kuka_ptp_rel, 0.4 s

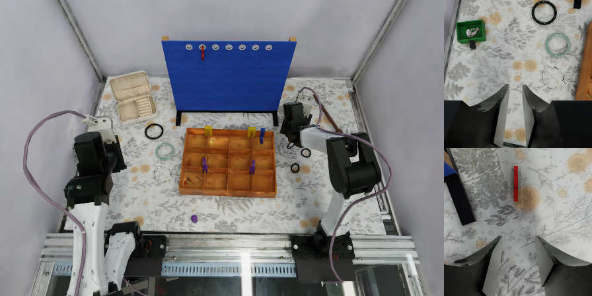R joints 14 107 59 2 26 22, 445 -260 47, 71 -27 -65, -34 -94 3, 42. L joints 7 41 50 -45 0 0, 227 344 228, 80 14 -58, 16 -99 -2, 18. Camera -176 25 981, 50 0 -87, 0 -100 0

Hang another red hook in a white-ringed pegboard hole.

R: PTP_REL {A1 -0.01, A2 0.03, A3 0.00, A4 0.21, A5 -0.02, A6 -0.01}
L: GRIP(18.9)
